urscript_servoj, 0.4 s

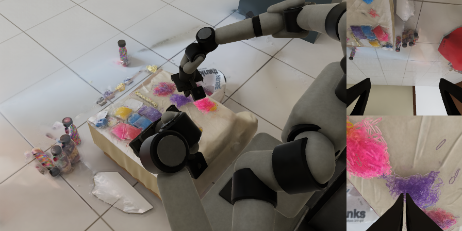R joints -54 34 -66 -78 -37 -26 -67, 466 -127 40, 0 -2 -100, 45 89 -2, 3. L joints 47 78 109 -140 23 -68 -92, 280 251 330, 56 -2 -83, 0 100 -2, 89. Camera -17 535 921, 40 -48 -78, -77 -64 0
servoj([-0.9383, 0.5862, -1.1499, -1.3686, -0.6446, -0.4466, -1.1714]) # right
rq_move(247) # right
servoj([0.8181, 1.3557, 1.9041, -2.4392, 0.3977, -1.1815, -1.6105]) # left
rq_move(2) # left

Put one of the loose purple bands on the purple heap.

servoj([-0.9127, 0.5535, -1.1350, -1.3364, -0.6503, -0.4005, -1.1602]) # right
rq_move(255) # right
